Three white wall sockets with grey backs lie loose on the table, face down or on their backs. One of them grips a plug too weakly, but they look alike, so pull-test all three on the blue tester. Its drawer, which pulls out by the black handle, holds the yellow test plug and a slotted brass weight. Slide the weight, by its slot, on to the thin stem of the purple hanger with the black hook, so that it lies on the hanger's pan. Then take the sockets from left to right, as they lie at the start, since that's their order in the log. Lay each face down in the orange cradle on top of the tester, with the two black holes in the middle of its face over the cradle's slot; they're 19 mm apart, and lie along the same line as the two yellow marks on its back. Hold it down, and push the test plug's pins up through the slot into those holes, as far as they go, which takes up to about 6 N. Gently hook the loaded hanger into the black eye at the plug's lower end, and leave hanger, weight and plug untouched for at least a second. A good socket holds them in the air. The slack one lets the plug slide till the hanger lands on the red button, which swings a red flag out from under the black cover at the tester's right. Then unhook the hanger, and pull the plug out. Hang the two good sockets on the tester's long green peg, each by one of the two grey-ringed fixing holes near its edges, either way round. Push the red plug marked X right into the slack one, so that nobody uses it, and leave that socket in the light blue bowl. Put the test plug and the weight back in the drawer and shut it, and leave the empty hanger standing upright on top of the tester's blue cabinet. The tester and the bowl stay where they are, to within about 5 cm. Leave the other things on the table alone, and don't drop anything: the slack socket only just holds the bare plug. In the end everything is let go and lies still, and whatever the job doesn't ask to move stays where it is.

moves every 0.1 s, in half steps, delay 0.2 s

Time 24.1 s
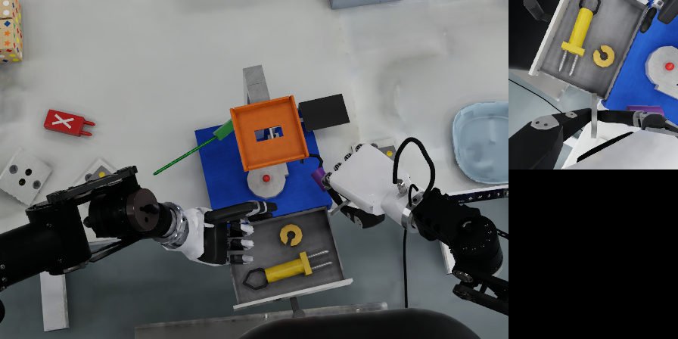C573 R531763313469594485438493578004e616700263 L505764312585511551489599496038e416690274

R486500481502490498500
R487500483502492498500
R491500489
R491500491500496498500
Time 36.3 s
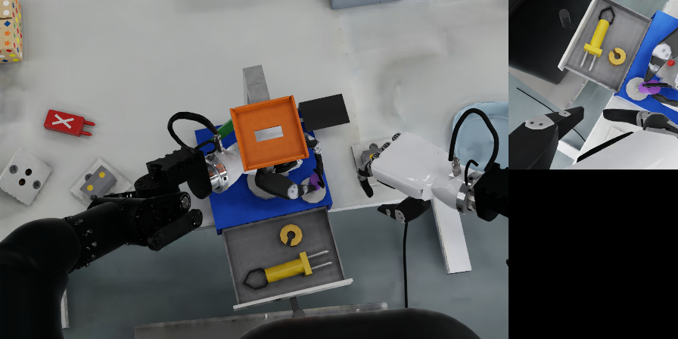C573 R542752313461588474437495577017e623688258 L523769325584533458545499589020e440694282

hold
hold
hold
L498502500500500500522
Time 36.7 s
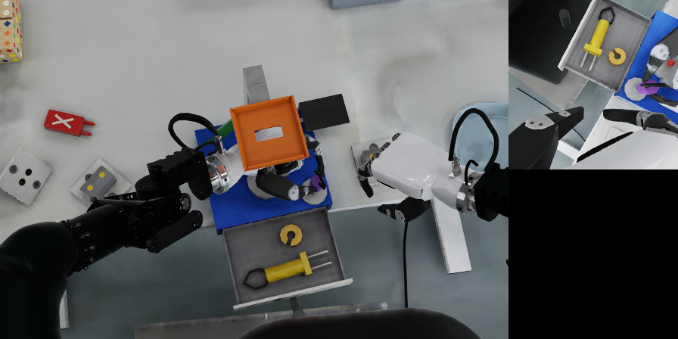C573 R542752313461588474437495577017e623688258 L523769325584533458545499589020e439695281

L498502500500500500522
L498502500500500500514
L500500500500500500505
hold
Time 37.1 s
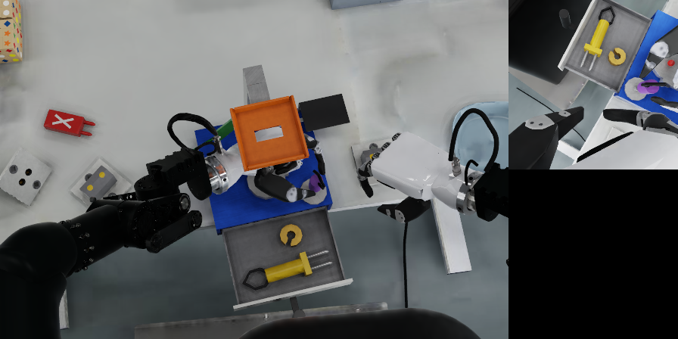C573 R542752313461588474437495577017e623688258 L523769325584533458545499589031e439695281

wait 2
L500476498
L498450498
L477452488504498500500
L454468470506496503500
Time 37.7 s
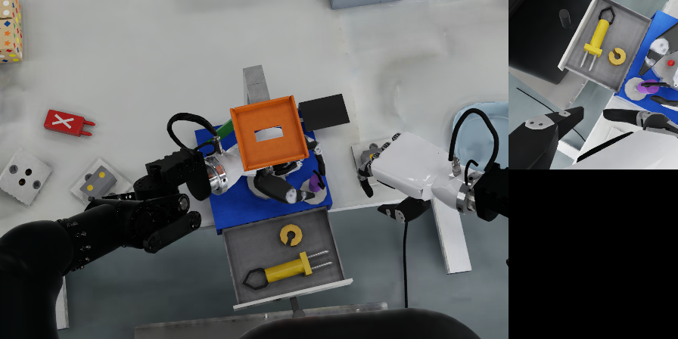C573 R542752313461588474437495577017e623688258 L523767324584533457545500589032e437693282

L453484466504496504500
L453486466504496504500
L447488461506496505500e440482477
L441490459506496505500e436486472
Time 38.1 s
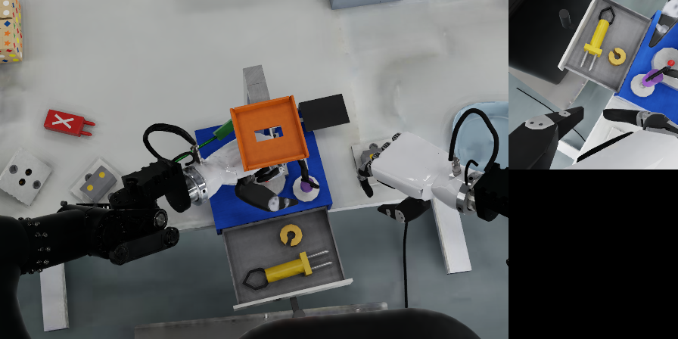C573 R542752313461588474437495577017e623688258 L514760318585536461543498590033e426685280

L443488461504494502500
L441490459504496502500
L443490461506496503500
L443490461506494505500e442492457
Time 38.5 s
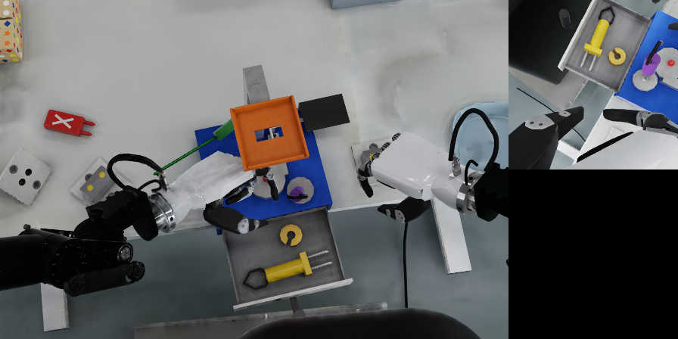C573 R542752313461588474437495577017e623688258 L502759309584540465540495591033e415681275

L441490459506494505500e438494448
L441490463504492502500
L441492463504494504500
L439492463503494506500
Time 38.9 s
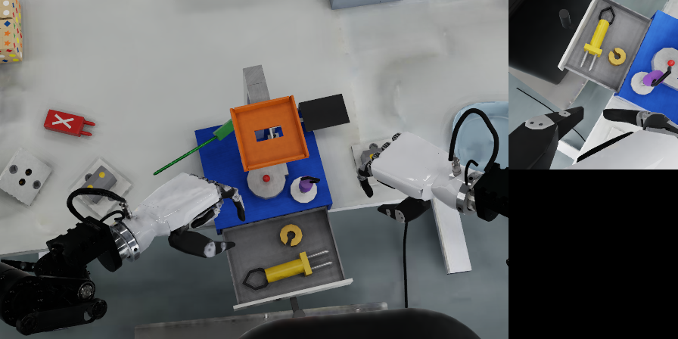C573 R542752313461588474437495577017e623688258 L490756302584544470537492592033e404678266

L441490467505494506500e448492429
L439488467505494506500e447494419
L433490466502490504500
L439490467502492504500
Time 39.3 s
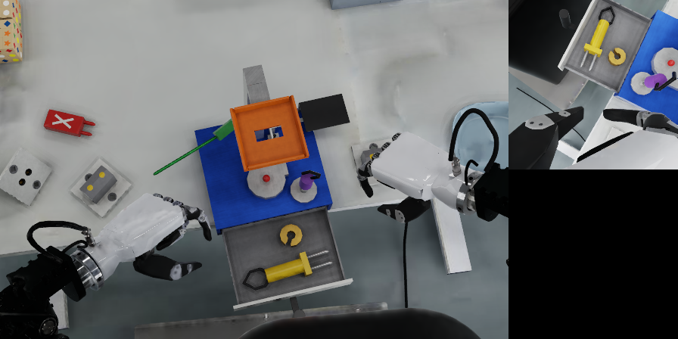C573 R542752313461588474437495577017e623688258 L479755295583549473536490593033e396675257

L438490469503494506500
L436488470505494508500e476476426
L436488472505492508500e481476424
L433488482501492510500
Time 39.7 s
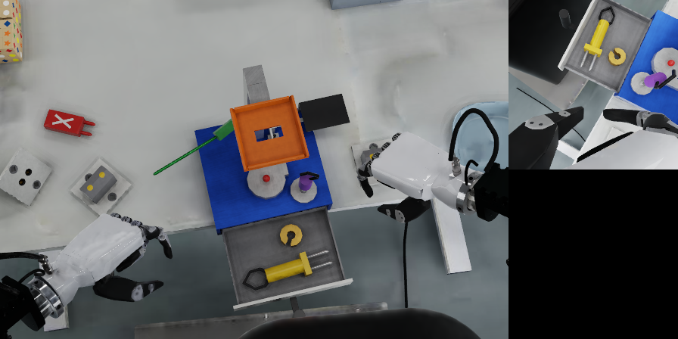C573 R542752313461588474437495577017e623688258 L466753288582553478532489594033e390670243

L430488494501492512500
L436484500503494512500
L457488528499496514500
L475490560497498516500
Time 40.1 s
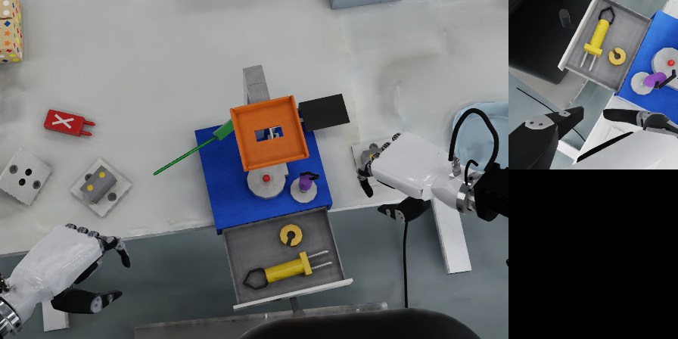C573 R542752313461588474437495577017e623688258 L453750285578560483528490596033e388664231

L484486573497500516500
L500490572497504514500
L512492571499504510500
L517494562499506508500e504518543
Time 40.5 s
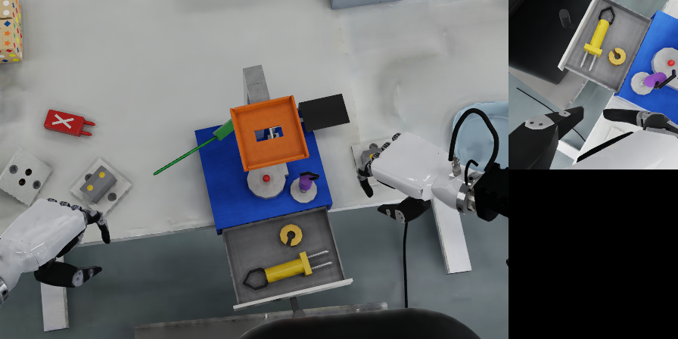C573 R542752313461588474437495577017e623688258 L447749295571568482527497596033e388662231

L512496545499504506500e504516528
L505498535501504506500
L501498530501506506500
L501496530503506506500
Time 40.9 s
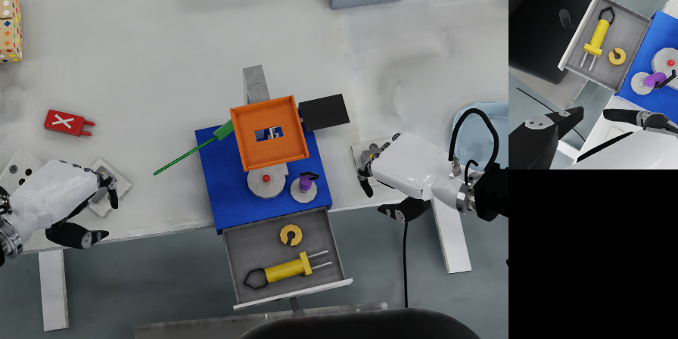C573 R542752313461588474437495577017e623688258 L449748306567571479531500595033e389665239

L502496526502504504500
L502498520502504504500
L502496518
L503496516502504504500
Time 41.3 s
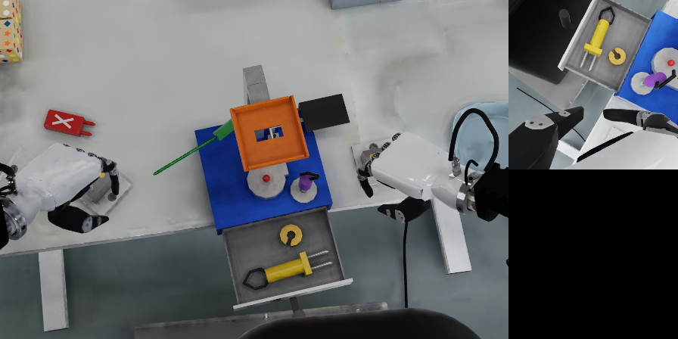C573 R542752313461588474437495577017e623688258 L449748311563574477534500594033e390666242

L501496516
L503496516502504502500
L501498510
L502498504
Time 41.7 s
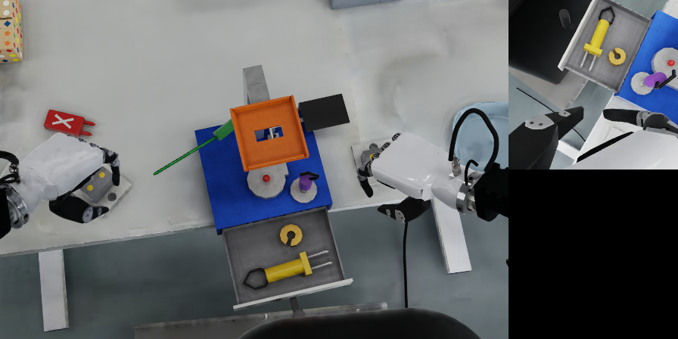C573 R542752313461588474437495577017e623688258 L449748314561576477536500593033e391666244

hold
hold
hold
R490506497504492498532
R481512492508484497532
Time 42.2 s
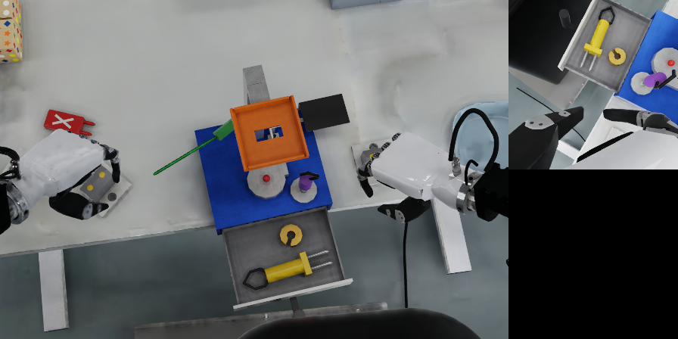C573 R542752313461588474437495577017e623689259 L449748315560576476536500593033e391666245

R473512490508482497518
R476508494508486497505
R476506494508486497500
R473508492508486497500
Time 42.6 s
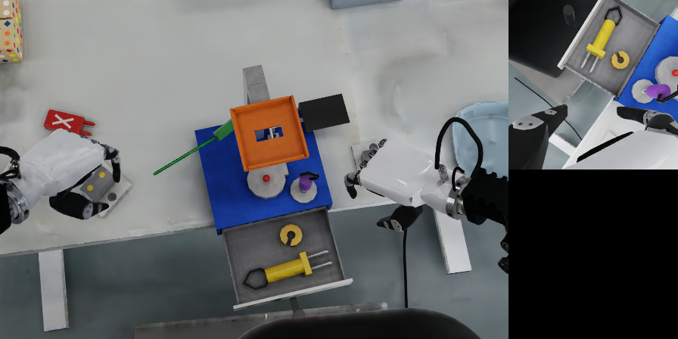C573 R539754311466590475430493571046e622690260 L449748315560576476537500593033e391666245

R471506491508486499500
R469506491508486499500
R474506494506488497500
R474506494506490497500
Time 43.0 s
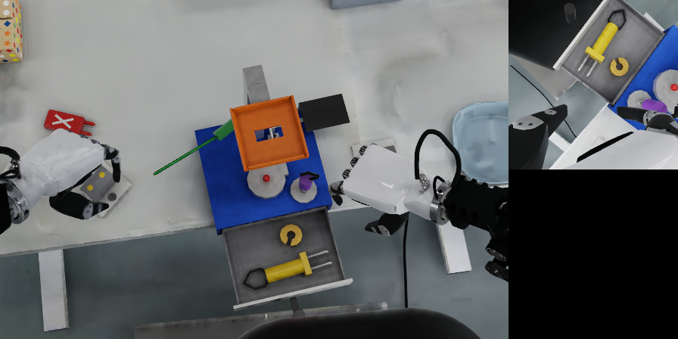C573 R535756309470593477423491563046e620692262 L449748315560576476537500593033e391666245

R472506496508490497500
R468506493506488497500
R469506491506488497500
R470506493508490497500
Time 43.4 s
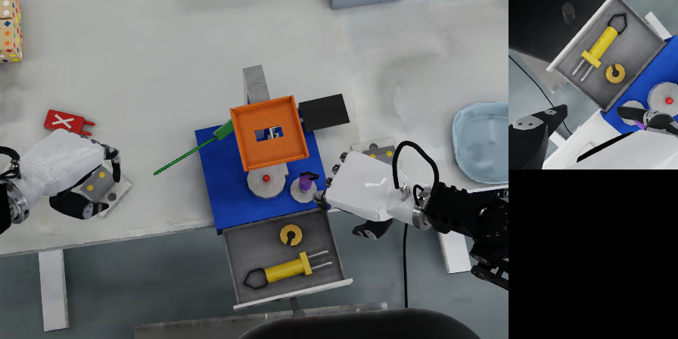C573 R530758308474594479418490557046e617694265 L449748315560576476537500593033e391666245

R474506494506492499500
R472508494506490497500
R472510498506490495500
R470510497506490497500
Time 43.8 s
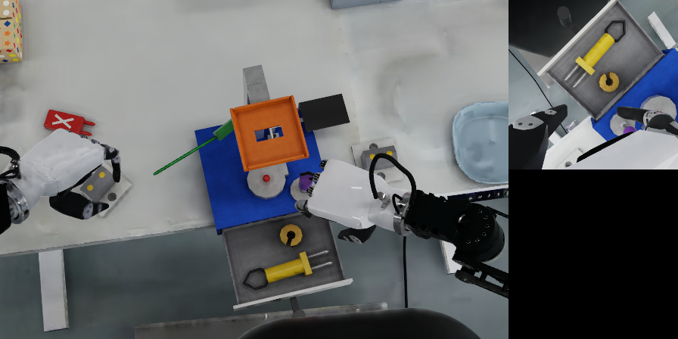C573 R525760306478596482414490550046e614696267 L449748315560576476537500593033e391666245

R470510497508490497500
R470512497508488497500
R472508500506490497500
R476512502506490495500
